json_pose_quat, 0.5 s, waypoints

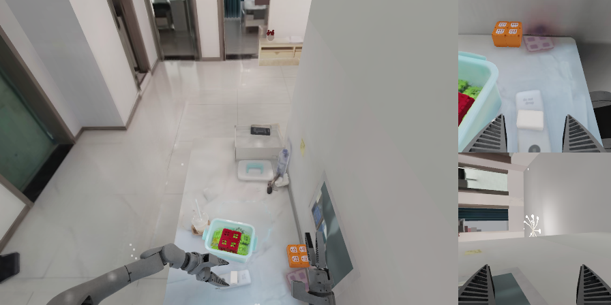R 320 -255 467, 91 -2 41, -41 1 91, 119. L 301 70 128, 0 -66 -75, -100 0 0, 83. Camera -51 38 1292, 70 0 -72, -3 -100 -2
{"right": {"position": [0.320, -0.255, 0.467], "rotation": [0.600, 0.389, 0.379, 0.588], "gripper": 0.119}, "left": {"position": [0.301, 0.070, 0.128], "rotation": [0.253, 0.661, -0.661, 0.250], "gripper": 0.083}}

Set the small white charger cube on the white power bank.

{"done": true}
